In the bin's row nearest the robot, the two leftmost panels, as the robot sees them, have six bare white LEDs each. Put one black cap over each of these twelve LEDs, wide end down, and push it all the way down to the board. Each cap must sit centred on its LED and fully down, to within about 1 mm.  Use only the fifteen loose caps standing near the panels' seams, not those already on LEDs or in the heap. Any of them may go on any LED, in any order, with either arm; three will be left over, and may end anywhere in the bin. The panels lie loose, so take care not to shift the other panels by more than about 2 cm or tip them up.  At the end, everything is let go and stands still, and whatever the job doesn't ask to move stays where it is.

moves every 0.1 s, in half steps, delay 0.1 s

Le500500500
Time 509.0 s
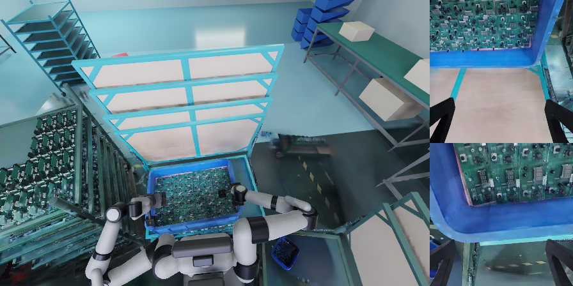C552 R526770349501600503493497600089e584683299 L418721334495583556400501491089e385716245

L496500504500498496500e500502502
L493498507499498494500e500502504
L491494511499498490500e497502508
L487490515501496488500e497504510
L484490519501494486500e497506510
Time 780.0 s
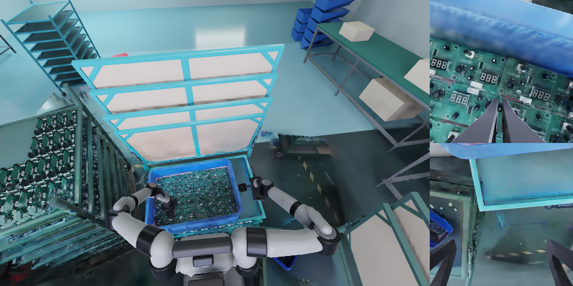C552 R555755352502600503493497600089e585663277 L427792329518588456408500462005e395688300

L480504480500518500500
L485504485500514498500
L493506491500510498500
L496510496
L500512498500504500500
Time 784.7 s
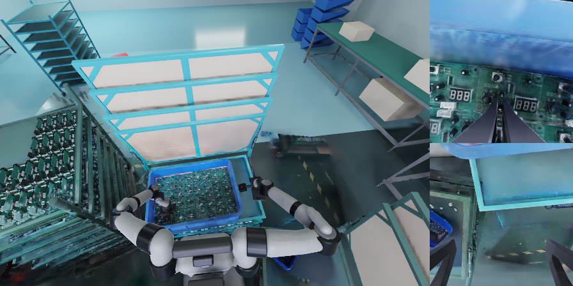C552 R555755352502600503493497600089e585663277 L423799324511588453403500476005e395693302

L498512496
L499512494
L499508494
L498506496
L498506496
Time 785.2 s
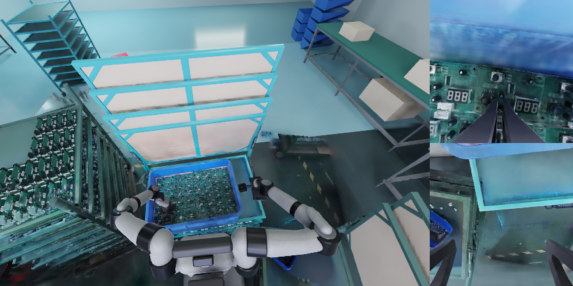C552 R555755352502600503493497600089e585663277 L423800324512588454403500476005e395694302

L498504496
L498504498
L498504498
L498504498
hold
L498504500
L498506498
L499508494
L497510492
L495512492
L495514492
L495514490
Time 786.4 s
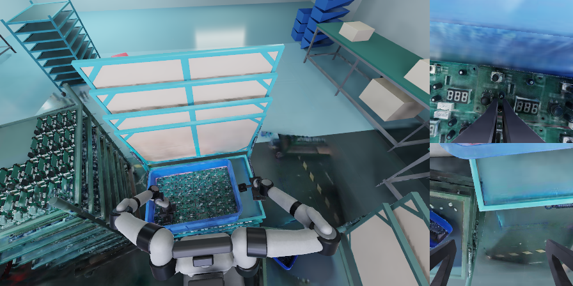C552 R555755352502600503493497600089e585663277 L423801324512588454403501476005e395694301

L497514490
L499514490
L499514490
L497514490
L497514490
L499514490
L499512490
L497512490
L498504496498500502514
L500494502498500502507
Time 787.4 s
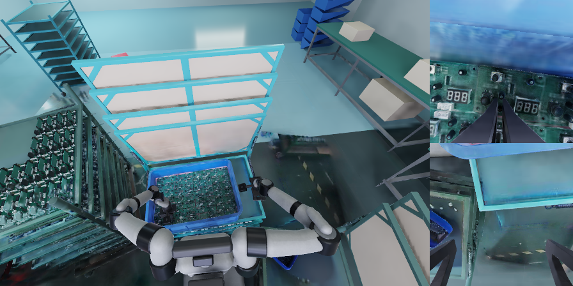C552 R555755352502600503493497600089e585663277 L423801324513588454403501476007e395694301

L502494502
L500494504
L496494504
L496494504
L496494504
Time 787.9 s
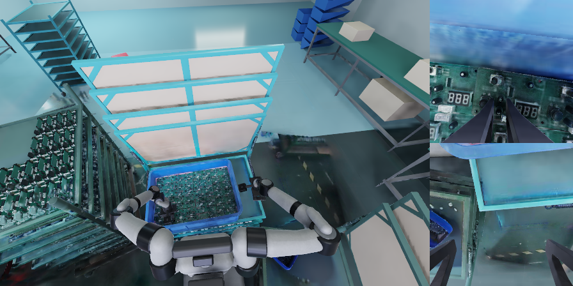C552 R555755352502600503493497600089e585663277 L423801324513588454403501476012e395694302

L498496502
L498474500
L498452498
L499422506
L495406508
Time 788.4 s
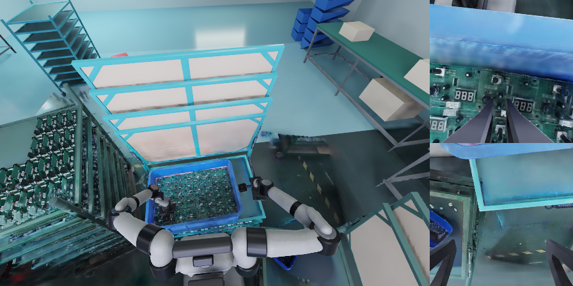C552 R555755352502600503493497600089e585663277 L423795324512587453403500476012e395689300

L485392515506500502500
L472386520512500505500
L453388528518500505500
L441392531520500506500
L433418531520498506500
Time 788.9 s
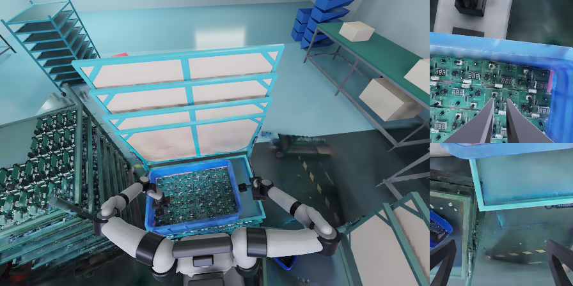C552 R555755352502600503493497600089e585663277 L418769327510591459403500477012e394672292

L433442531518498503500
L433474529518498503500
L438492525518498503500
L463502511510500501500
L468506503506500501500
